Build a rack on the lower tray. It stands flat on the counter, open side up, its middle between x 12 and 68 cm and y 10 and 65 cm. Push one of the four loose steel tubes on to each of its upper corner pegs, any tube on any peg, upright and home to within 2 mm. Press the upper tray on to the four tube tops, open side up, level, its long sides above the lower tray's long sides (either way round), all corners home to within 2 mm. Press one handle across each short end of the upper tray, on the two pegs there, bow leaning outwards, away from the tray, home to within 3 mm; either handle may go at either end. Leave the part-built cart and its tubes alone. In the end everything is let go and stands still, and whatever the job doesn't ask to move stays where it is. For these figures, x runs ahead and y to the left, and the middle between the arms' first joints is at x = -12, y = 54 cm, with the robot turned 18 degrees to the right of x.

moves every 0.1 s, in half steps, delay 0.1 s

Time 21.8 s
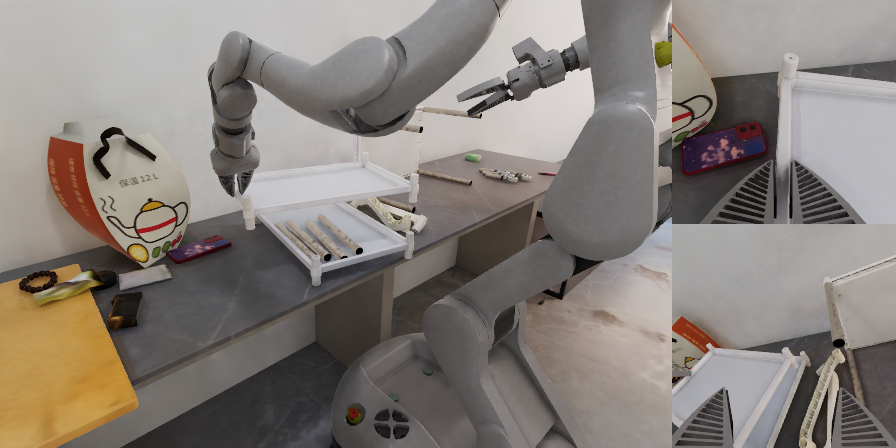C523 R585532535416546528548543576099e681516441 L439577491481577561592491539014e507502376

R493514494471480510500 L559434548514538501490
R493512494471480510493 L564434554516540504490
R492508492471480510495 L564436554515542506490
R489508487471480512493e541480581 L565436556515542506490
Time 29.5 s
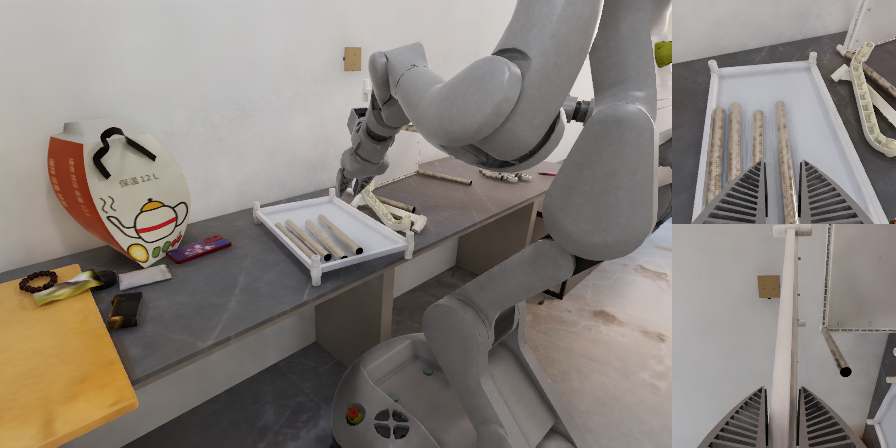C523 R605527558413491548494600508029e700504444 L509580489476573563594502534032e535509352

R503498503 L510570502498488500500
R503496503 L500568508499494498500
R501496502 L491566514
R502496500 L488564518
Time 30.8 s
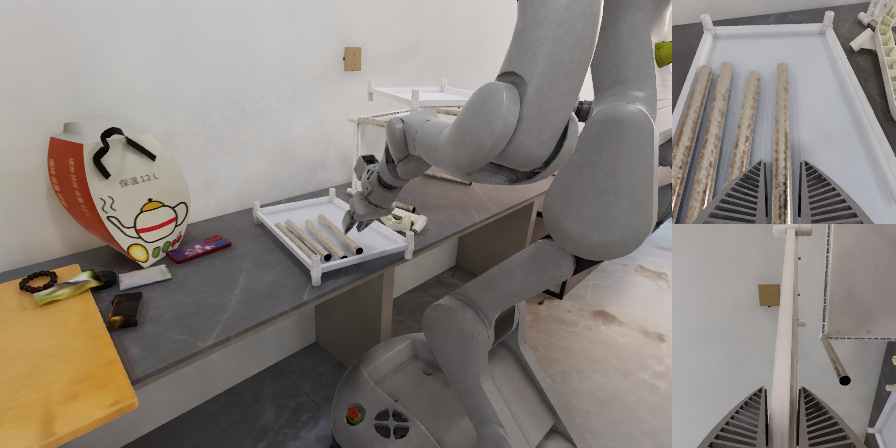C523 R607527559414491550494599508029e699504443 L511606492471574560591503541032e539516358

L500534500
L500526500
L500522500
L500522500
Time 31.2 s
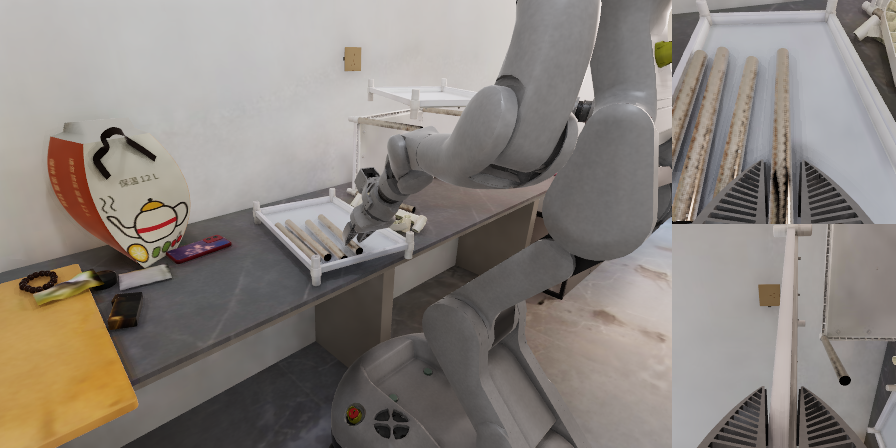C523 R607527559414491550494599508029e699504443 L511613492470574560591503541032e539517360

L500512502500500498494
L500504502500500498494
hold
hold
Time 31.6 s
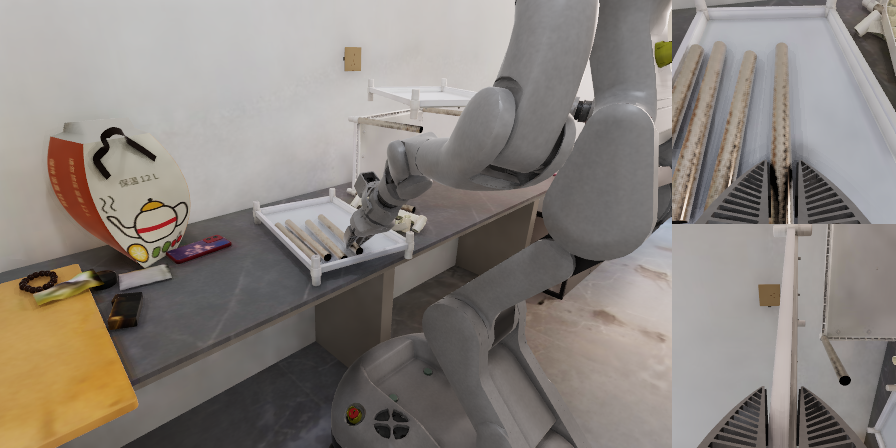C523 R607527559414491550494599508029e699504443 L511615492471574560591503541025e539517361

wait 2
L498500500500498500494
L498500500500498500494
L499500498498500500488
L499500498498500500488
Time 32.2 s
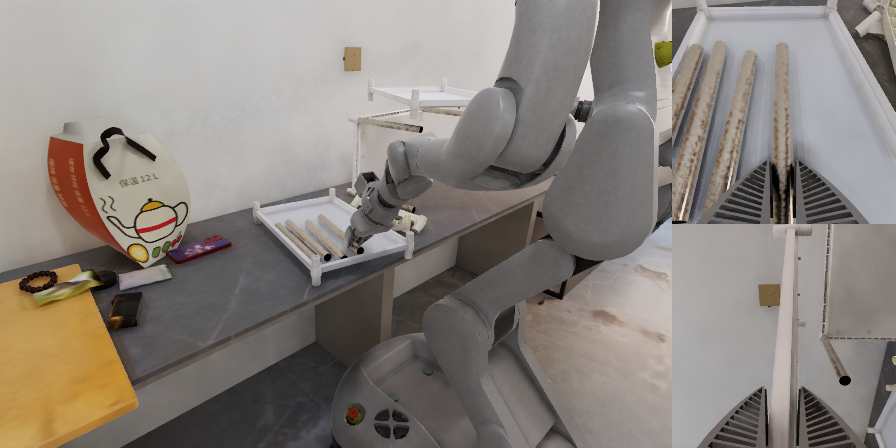C523 R607527559414491550494599508029e699504443 L511615492471574560591502541021e540517361

L499500498500500502489
L500500498500500502494
L500500500500500500494
L502502500500500500494
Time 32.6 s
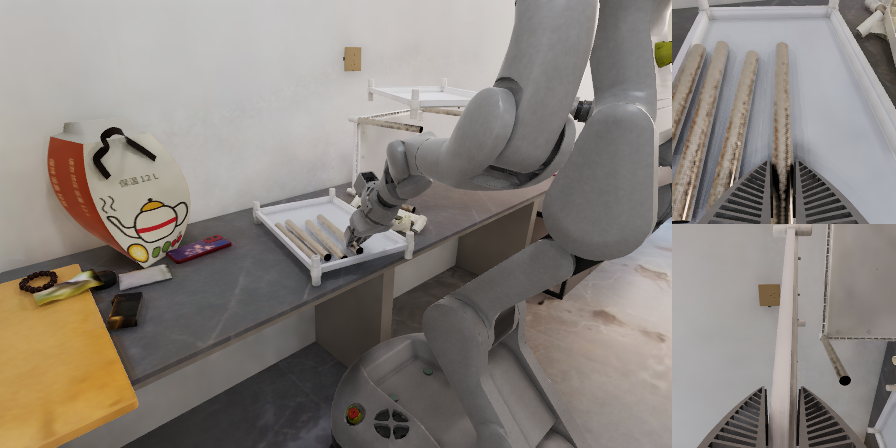C523 R607527559414491550494599508029e699504443 L511615492470574560591503541020e540517361

L502502500500500500504
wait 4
L502464500
L500430500
L499414504499506506500
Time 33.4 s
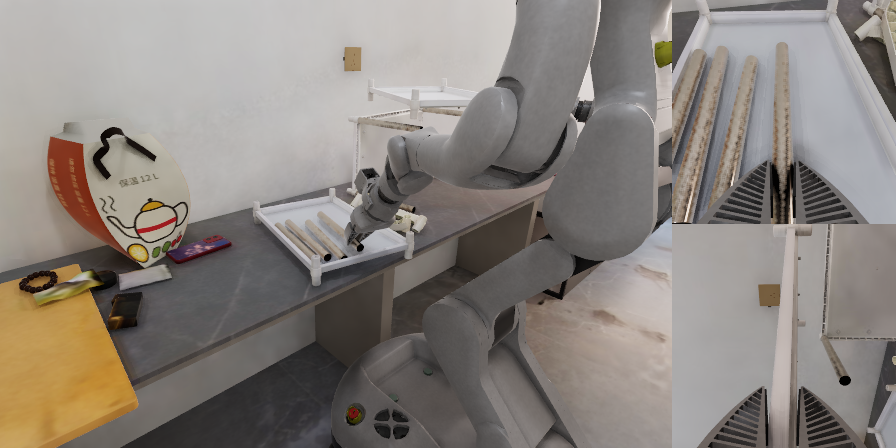C523 R607527559414491550494599508029e699504443 L511611493470574560591503542021e539517360

L501418506498512510500
L497424520499524522500
L493428531501536533500
L490432545500548545500
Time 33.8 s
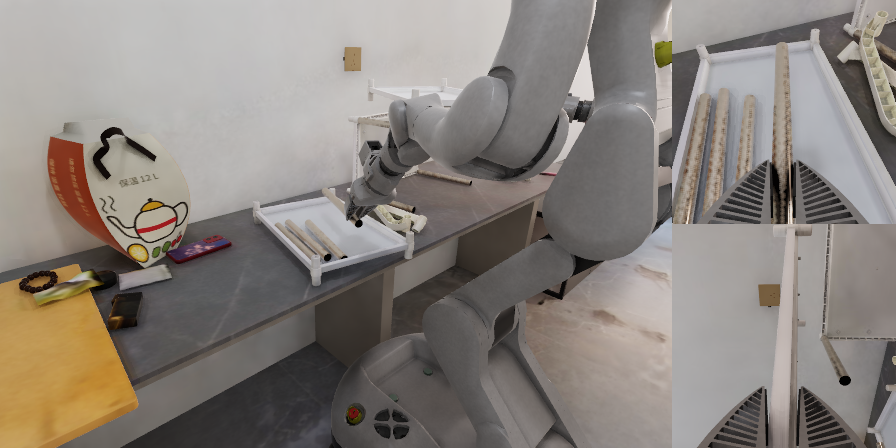C523 R607527559414491550494599508029e699504443 L511595495470571563594513530021e534513358

L482432551500554553500
L479430557500556553500
L476426558500556553500
L476424560501556556500
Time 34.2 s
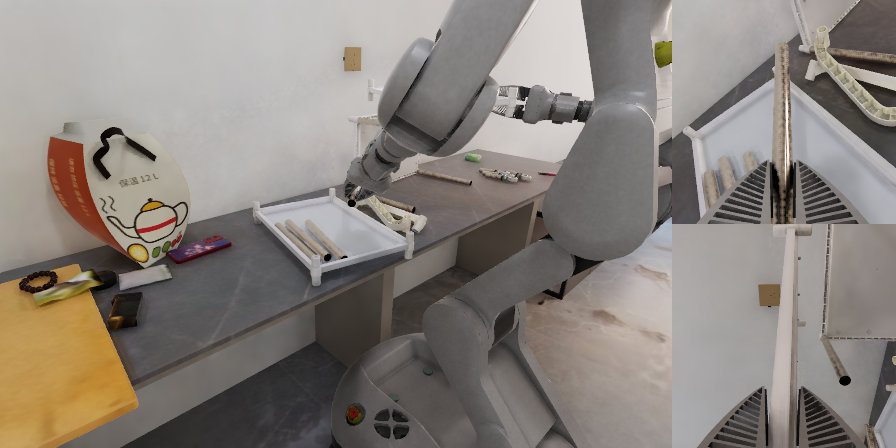C523 R607527559414491550494599508029e699504443 L511584504473562574589545494021e516503362

L476424560501556556500
L476426560502556554500
L476426560502554554500
L478430561501554556500
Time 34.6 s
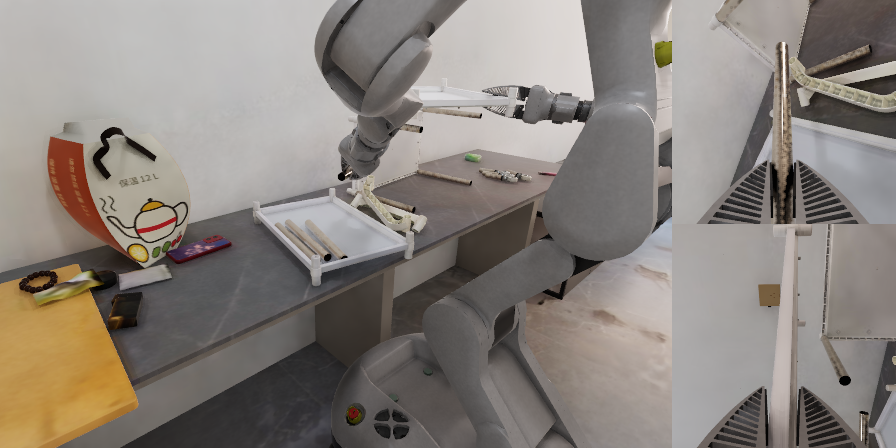C523 R607527559414491550494599508029e699504443 L509572515483553583557574464021e502490369

L480430561499554555500
L478436561497550557500
L479440563497546559500e478482534
L482448568494540560500e481496545
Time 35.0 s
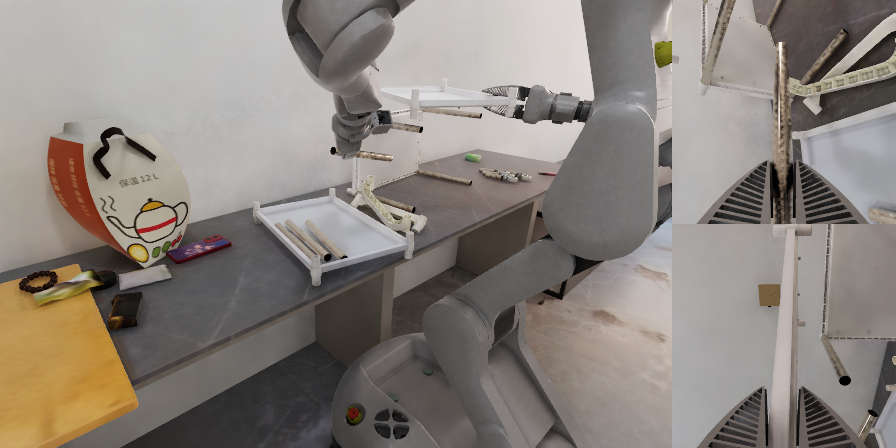C523 R607527559414491550494599508029e699504443 L506562526495551586508586450021e495482375

L488454571494536562500
L487458575493532564500
L484460578492528568500
L488464579492526570500
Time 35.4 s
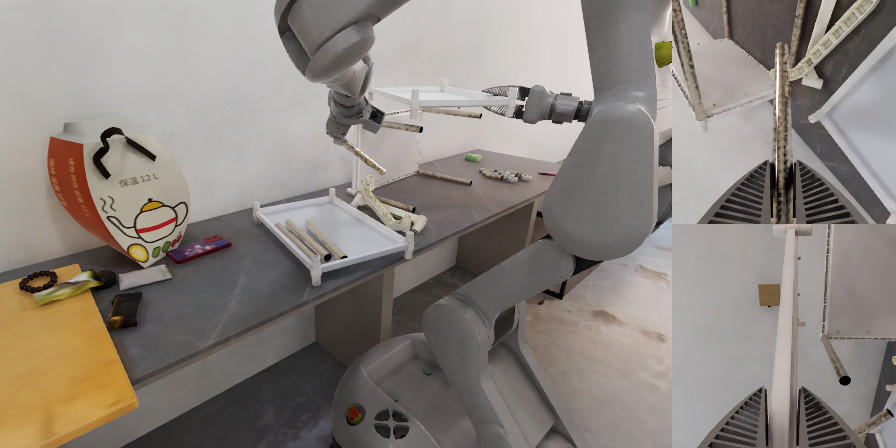C523 R607527559414491550494599508029e699504443 L502556538492554584457574448021e492482386

L489464582492526570500
L489466582492524570500
L487464581492524570500
L490468578492524568500
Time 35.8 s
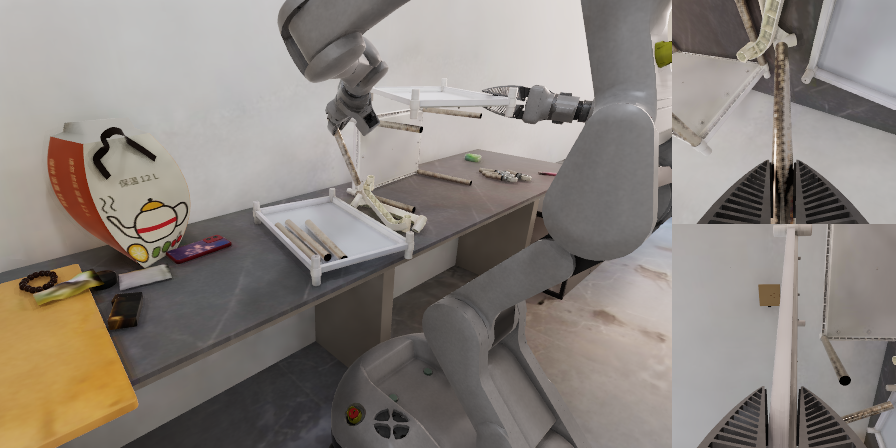C523 R607527559414491550494599508029e699504443 L498552552479552582419538455021e491483403

L489470575493522566500e509496578
L493488558495516548500e513502558
L499508539495512532500
L502526519496506516500
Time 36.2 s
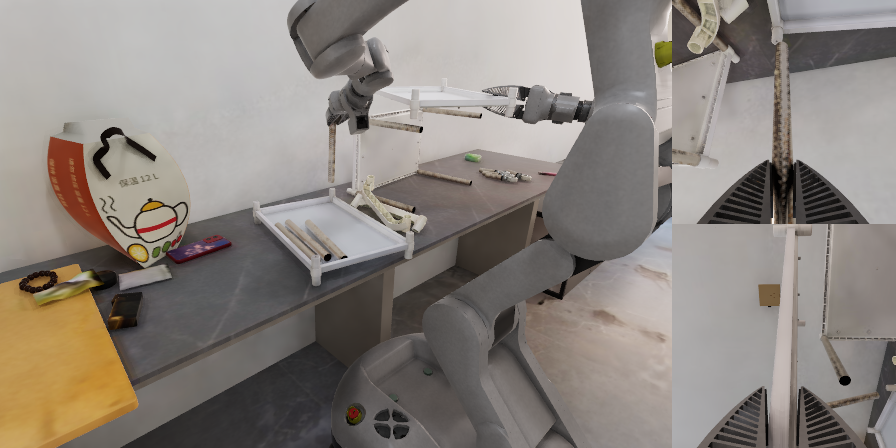C523 R607527559414491550494599508029e699504443 L495549564470546583406500466021e492483416

L502532511
L503522503
L502508500
hold
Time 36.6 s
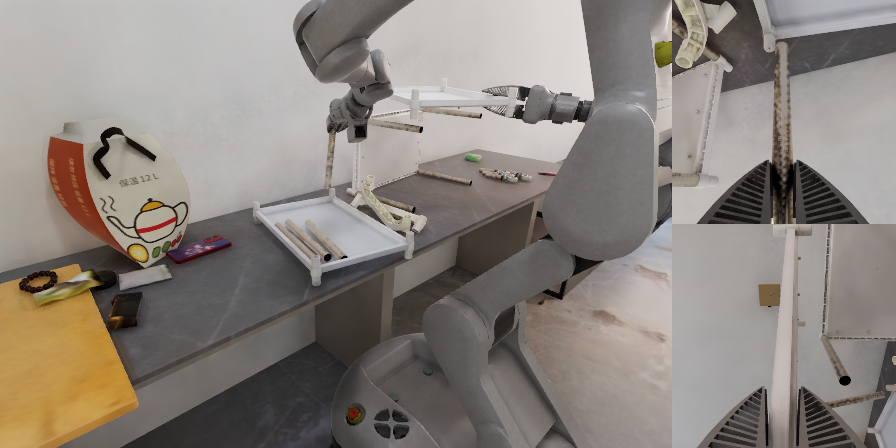C523 R607527559414491550494599508029e699504443 L495554566469546583405495468021e494485419

hold
L500496502
L500496502
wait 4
L509502504
L517502506
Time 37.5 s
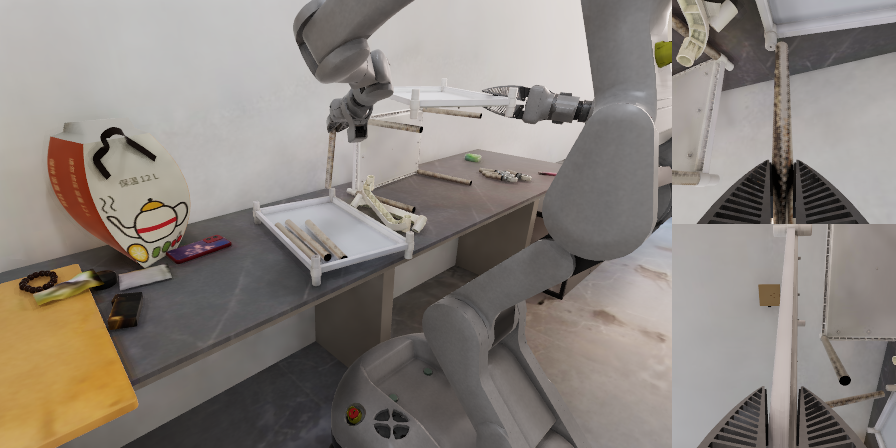C523 R607527559414491550494599508029e699504443 L495553566470546583405495468021e494485419

L521504507
L521506507
L515508506
L507508504
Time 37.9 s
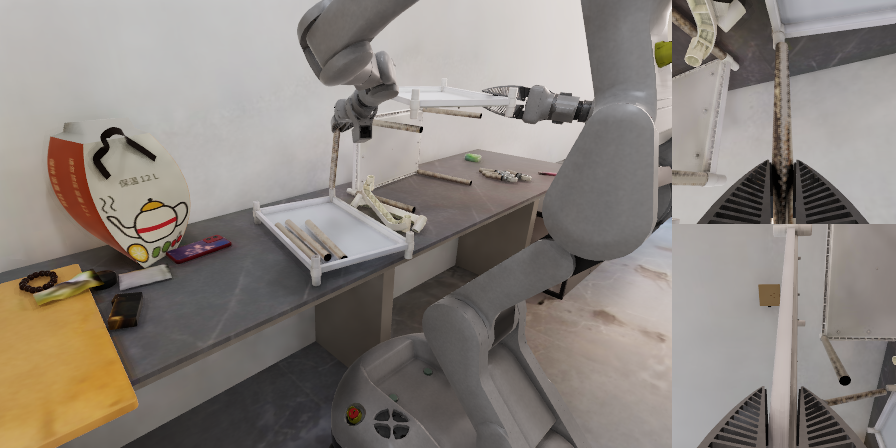C523 R607527559414491550494599508029e699504443 L498554568470546584405495468021e495486421

L501510502
L501510502
L501510502
L501510502
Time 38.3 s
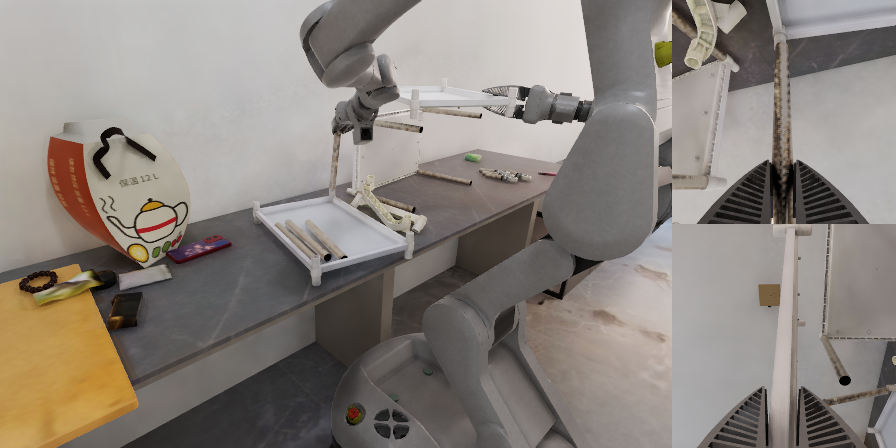C523 R607527559414491550494599508029e699504443 L499555568469546583405495468021e496487422

L501508502
L503506503
L503504505
L501506504
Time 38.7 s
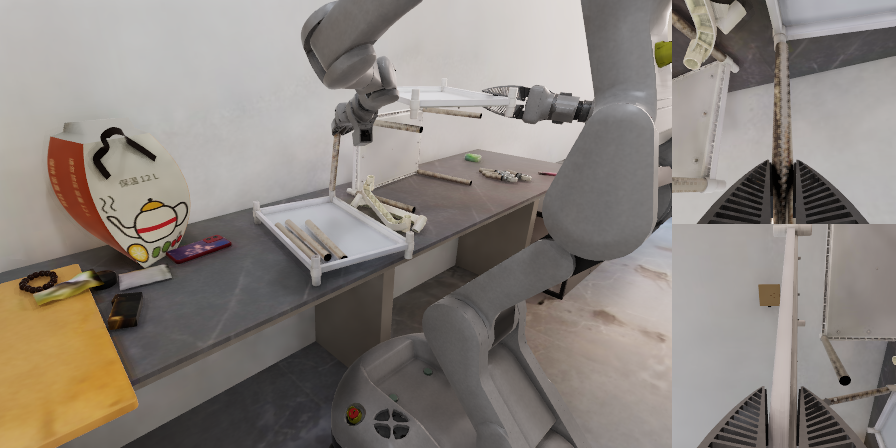C523 R607527559414491550494599508029e699504443 L498556569469546584405495468021e496487423

L501506504
L500506502
L500506502
L499504504
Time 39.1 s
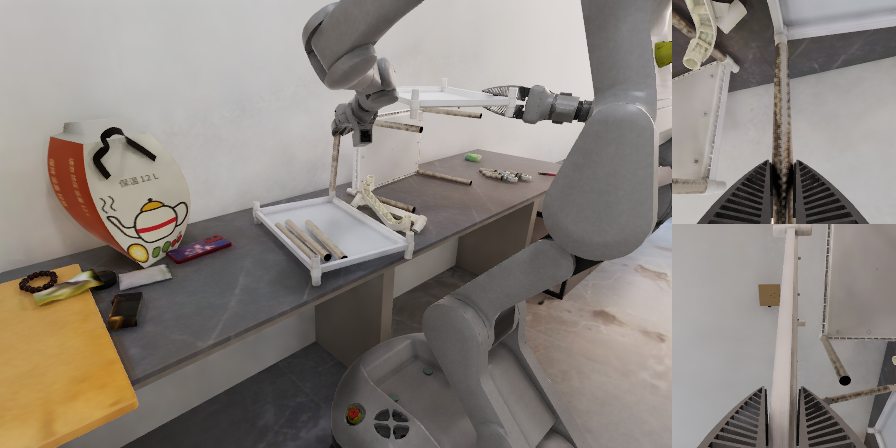C523 R607527559414491550494599508029e699504443 L498557570469546584405496468021e497487423

L499504506
L501504506
L497500512496500499500
L496498518491502496500
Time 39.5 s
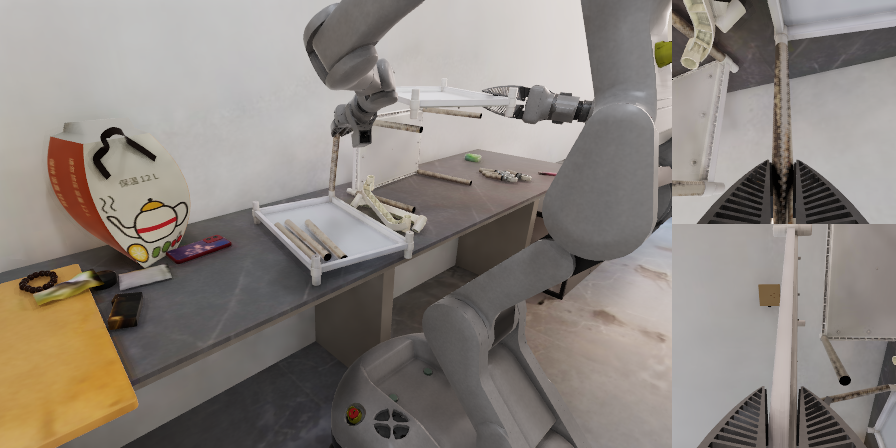C523 R607527559414491550494599508029e699504443 L498557571469546583406495468021e497487425

L494496525485502494500
L493496529483502494500
L495498530482500496500
L495500530482500496500
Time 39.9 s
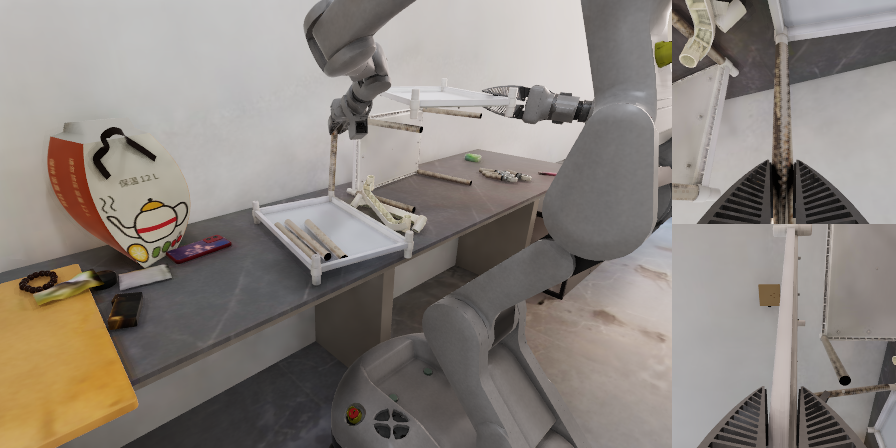C523 R607527559414491550494599508029e699504443 L496557576471554579405496468021e497482431

L495502530483502494500
L493504529481502494500
L495504523485500494500
L500504518488500497500
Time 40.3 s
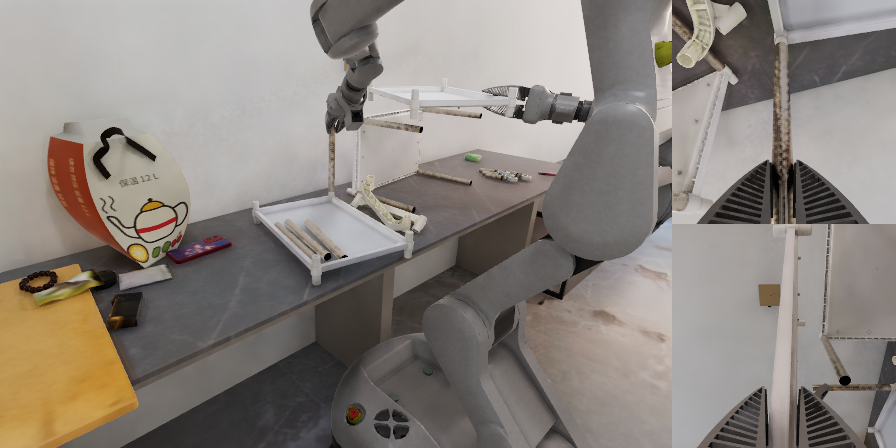C523 R607527559414491550494599508029e699504443 L494557581473564572405496469021e500475440

L502502511492502498500
L503498505
L504498501
L504500499
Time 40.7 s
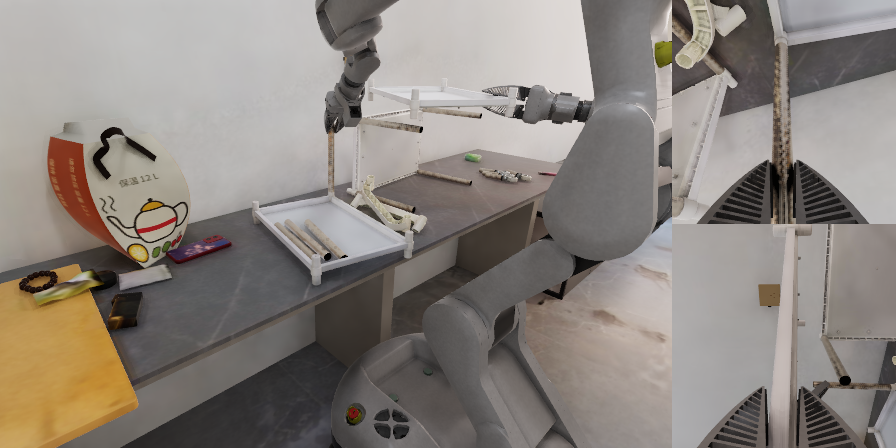C523 R607527559414491550494599508029e699504443 L493557583474567570405496469021e502472445

L505502497
L504502499
hold
hold
hold
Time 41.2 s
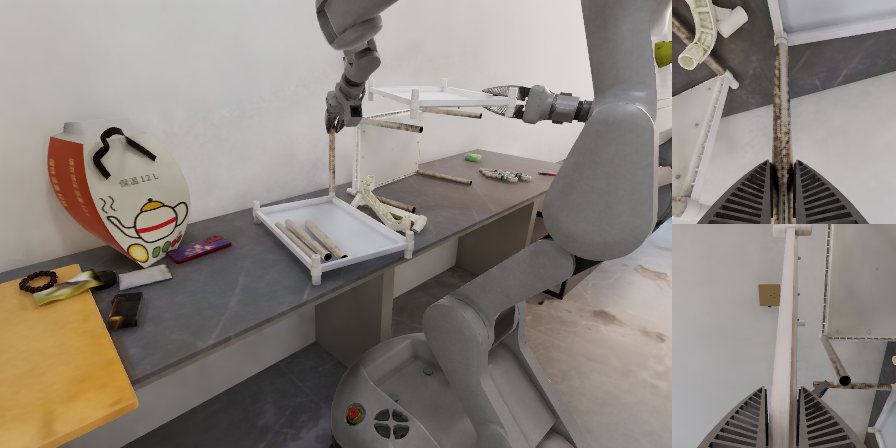C523 R607527559414491550494599508029e699504443 L494557583475567570405496469021e502472445

hold
L501510496
L501520494
L501526494
L497524493
L497524493498498500500
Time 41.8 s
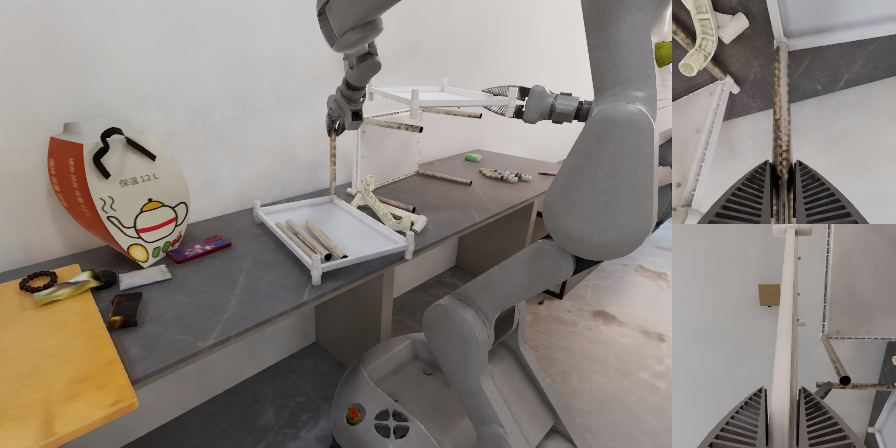C523 R607527559414491550494599508029e699504443 L495560582475567570405496470021e502473445

L498530489
L500522492
L500520490
L502520490
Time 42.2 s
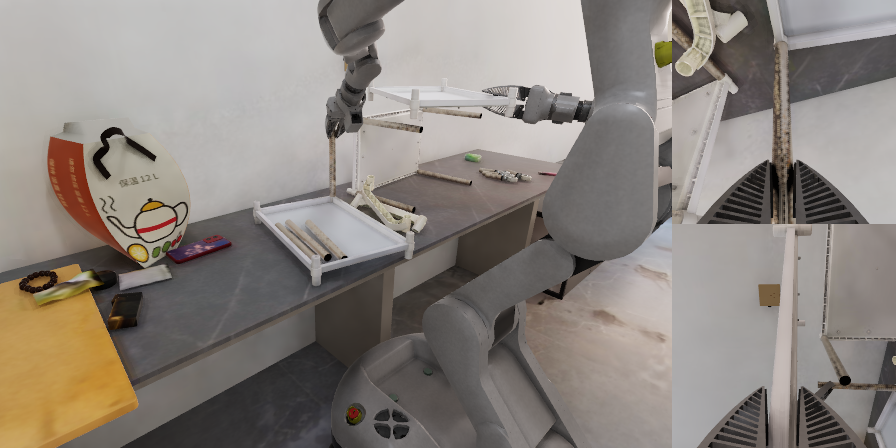C523 R607527559414491550494599508029e699504443 L494561583474567570405496469021e503474445

L502520490
L501520488
L501520488
L503520488
L503520488
L503520488
L503520488
L503520488
L503520488
L503520488
L501508496498500500520
L500496502500500500520
L502486499500500500514
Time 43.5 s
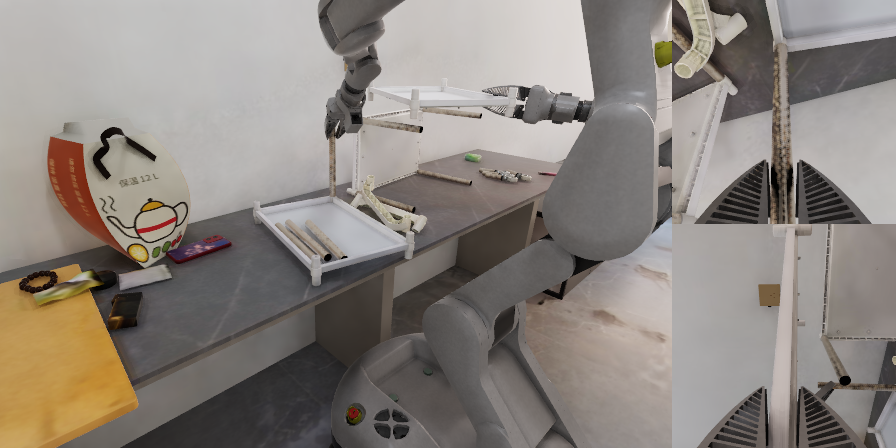C523 R607527559414491550494599508029e699504443 L494562582474567569405496469032e502474445

L504480493
L509460469
L514442450
L514450442504494491500
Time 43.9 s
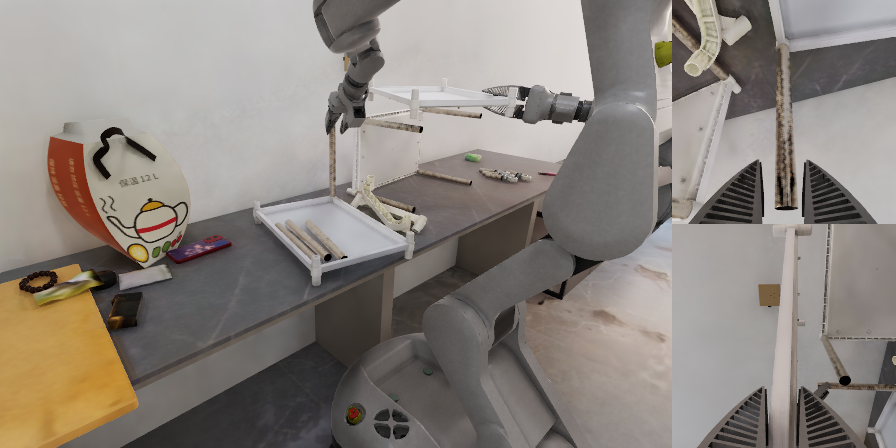C523 R607527559414491550494599508029e699504443 L496556579475567569405496469039e500474441

L508464438506490483500
L499490434512480468500
L493506435517470455500
L488532429519464445500
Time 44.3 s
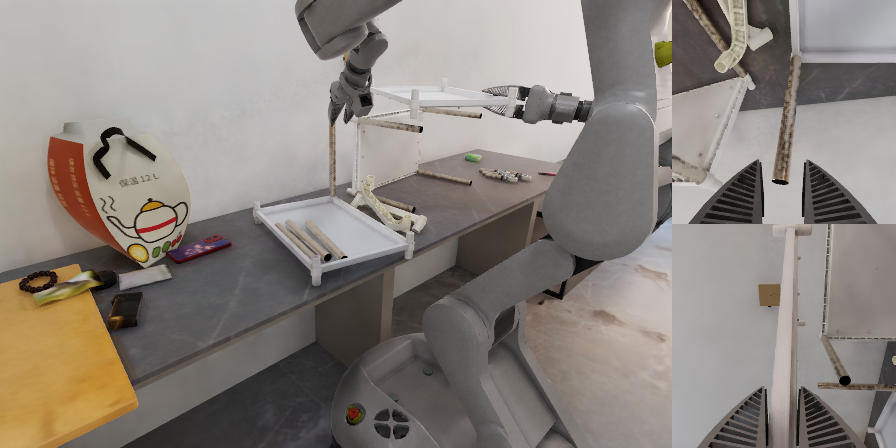C523 R607527559414491550494599508029e699504443 L499549567480567572409515460039e494478426

L486542427520460439500
L487548425521460437500
L487548425521460435500
L487550425519460435500
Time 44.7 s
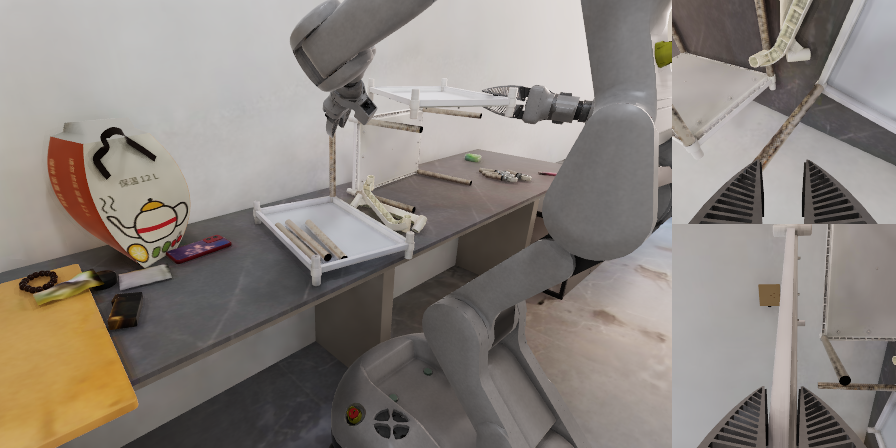C523 R607527559414491550494599508029e699504443 L498554555488562578438557446039e494489406

L487550425519458437500e538550398
L489548424519458437500e545548402
L496556421519460435500
L494556419516458438500
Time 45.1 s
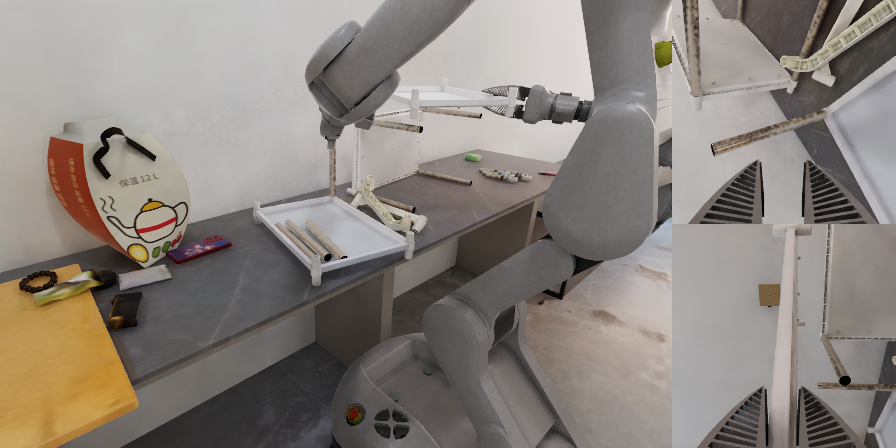C523 R607527559414491550494599508029e699504443 L497560543493553585487583447039e501497386

L495556417514456440500
L501558414512452441500
L506560411507450442500
L513560407505448442500
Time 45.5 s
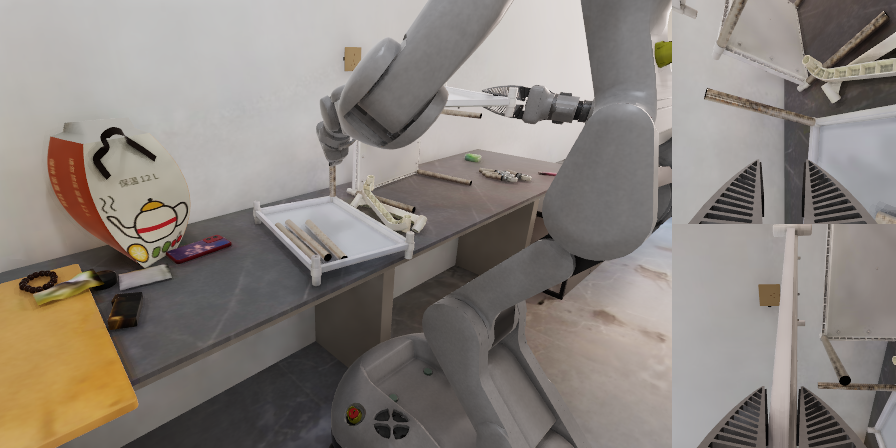C523 R607527559414491550494599508029e699504443 L496567529487547587538584461039e512504371

L514560403503446443500
L517564399499446442500
L517562399497444442500
L517560399495442443495
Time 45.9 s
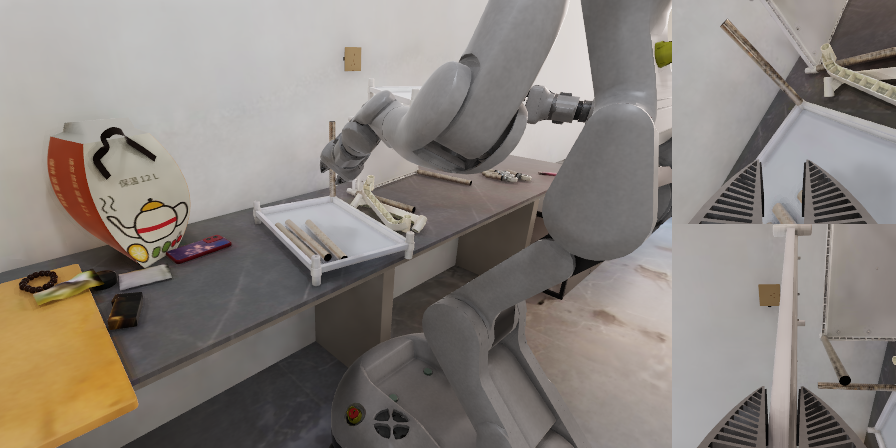C523 R607527559414491550494599508029e699504443 L498577512475553581578560485039e529511359

L520560398495442443495
L517558399497442444500
L517558399497442444500
L516558411497450450500
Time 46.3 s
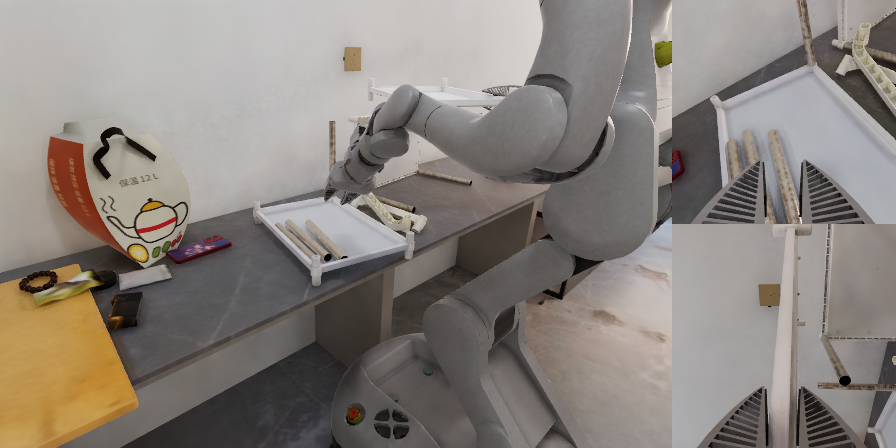C523 R607527559414491550494599508029e699504443 L500587493468566568595526520034e550517355

L518558424498458456500
L511560453498474475500
L507562477498488489500
L502540490
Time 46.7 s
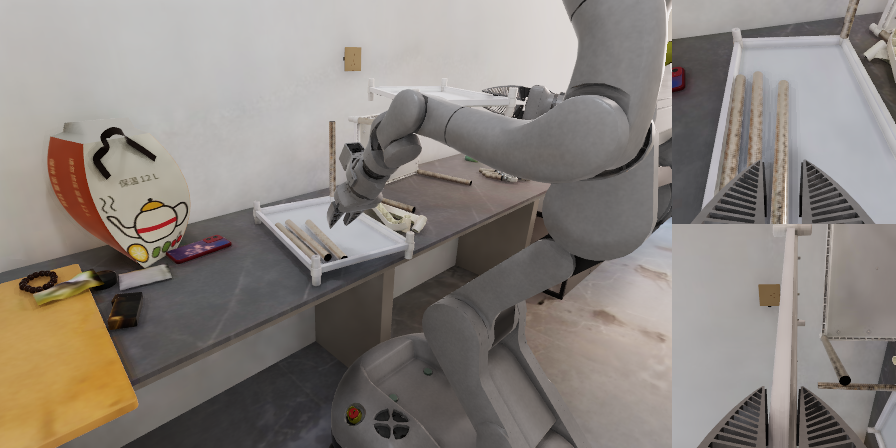C523 R607527559414491550494599508029e699504443 L502598482470574560591503542034e564519357

L499516494
L497502495
L497502495
L497502495
L497502495
L497502495
